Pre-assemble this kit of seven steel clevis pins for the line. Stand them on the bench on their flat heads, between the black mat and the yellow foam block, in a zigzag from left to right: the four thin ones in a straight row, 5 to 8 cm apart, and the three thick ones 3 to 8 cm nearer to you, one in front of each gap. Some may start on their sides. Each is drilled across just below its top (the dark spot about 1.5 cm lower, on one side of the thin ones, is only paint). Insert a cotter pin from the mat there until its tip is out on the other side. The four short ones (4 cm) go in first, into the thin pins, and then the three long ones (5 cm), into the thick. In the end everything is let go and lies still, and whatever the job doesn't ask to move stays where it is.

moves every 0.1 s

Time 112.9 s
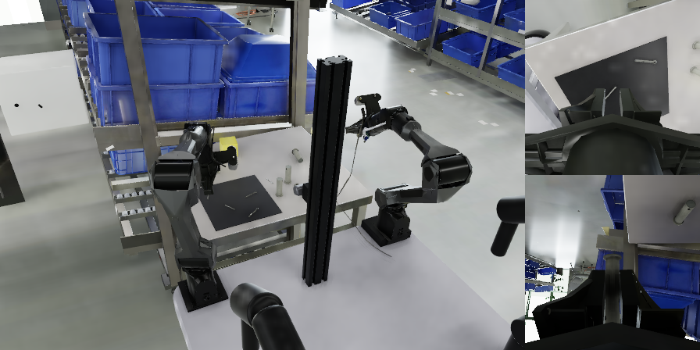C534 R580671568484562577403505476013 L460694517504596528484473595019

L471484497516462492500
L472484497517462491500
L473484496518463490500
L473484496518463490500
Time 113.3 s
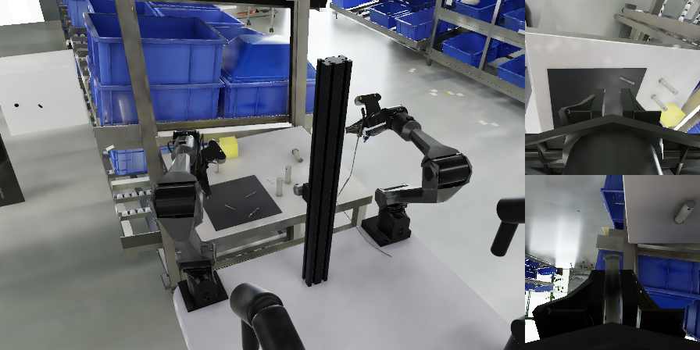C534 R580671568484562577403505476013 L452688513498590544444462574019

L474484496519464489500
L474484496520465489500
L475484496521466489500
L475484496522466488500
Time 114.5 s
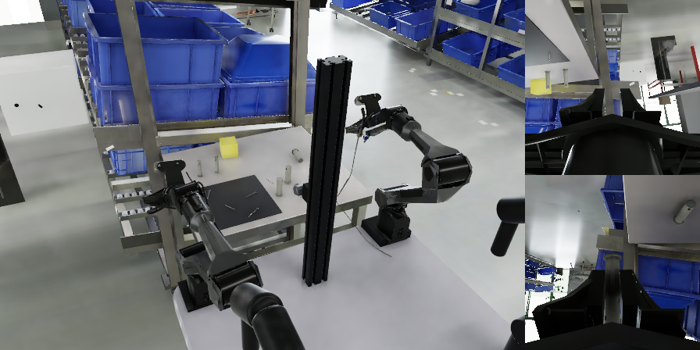C534 R580671568484562577403505476013 L433684496462555574408490461019

L483501501521483495500
L485497503517487497500
L488491506512493500500
L490487508509496502500
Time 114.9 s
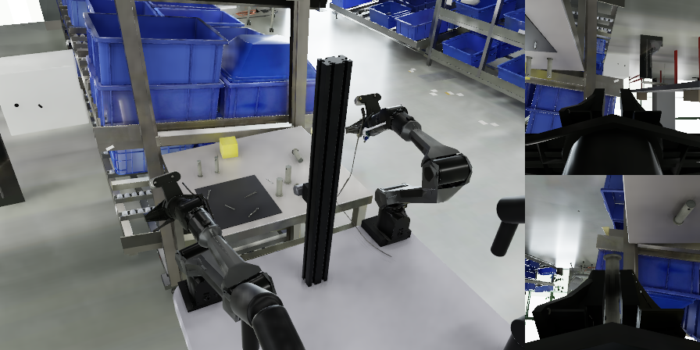C534 R580671568484562577403505476013 L431688494456549575414502449019

L491485509507498503500
L491485508505499504500
L492486508505499504500
L492486508505499504500
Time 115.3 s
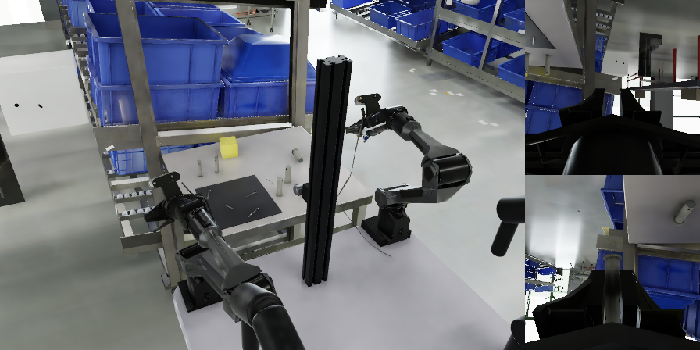C534 R580671568484562577403505476013 L430687495455547576415502448019

L493487508504500503500
L495490506503500503500
L496492504502500502500
L498493503
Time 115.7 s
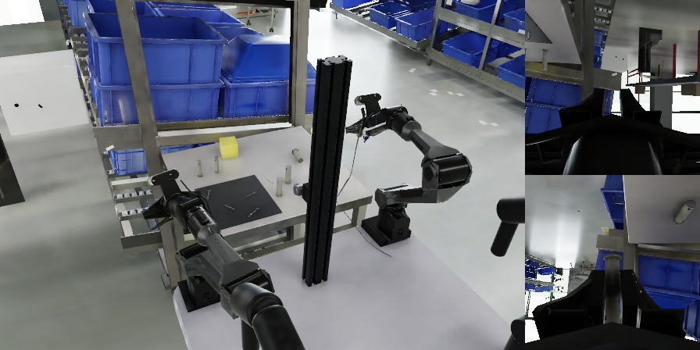C534 R580671568484562577403505476013 L429685496454544577415502447019

L499495502
L500496501
hold
hold
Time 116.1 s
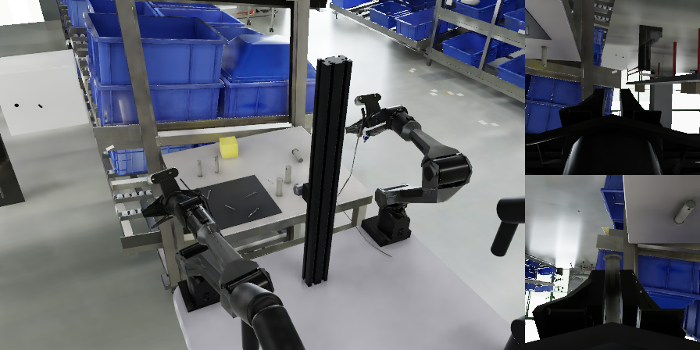C534 R580671568484562577403505476013 L429684497453543577415502447019

hold
hold
hold
L502497502497503501500
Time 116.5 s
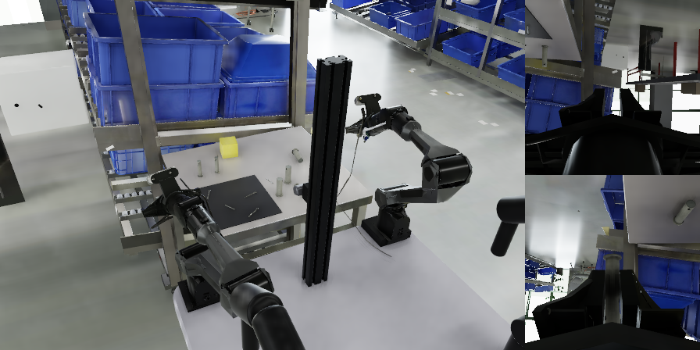C534 R580671568484562577403505476013 L429684497454543577415502448019

L503494504494505502500
L507488508488512505500
L510485511482517507500
L513487515477523511500
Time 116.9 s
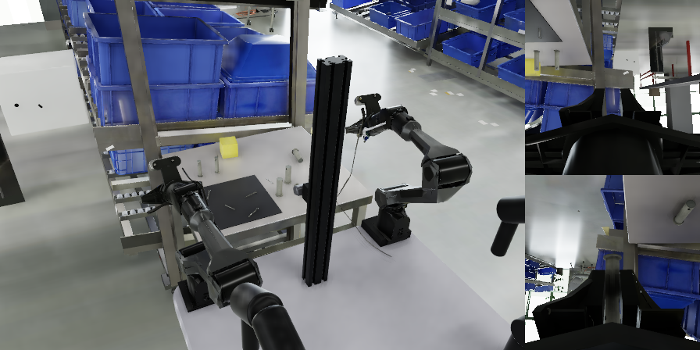C534 R580671568484562577403505476013 L431679500460548578410495457019

L514491517474526513500
L516501518473528514500
L518508518473530514500
L519514516474531514500
